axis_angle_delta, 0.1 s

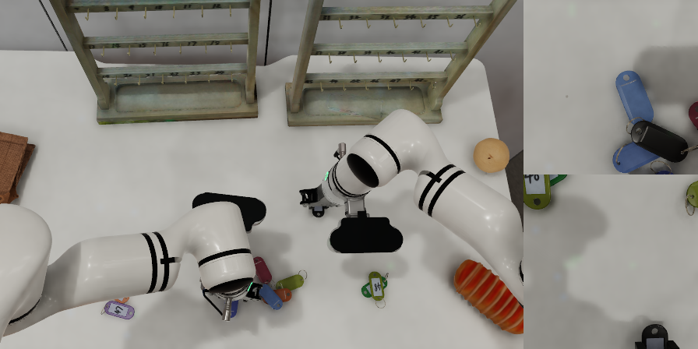R 417 -139 33, 13 7 -99, -3 100 7, 21. L 265 11 21, 0 -1 -100, -15 -99 1, 37. Camera 151 3 866, 36 -5 -93, -2 -100 4

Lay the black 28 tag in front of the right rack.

right position: 0.0 0.0 -0.6; rotation: -0.70 -0.48 0.53 0.1; gripper: 1.6
left position: 0.0 0.0 -0.4; rotation: -0.16 0.04 0.99 0.1; gripper: 3.7
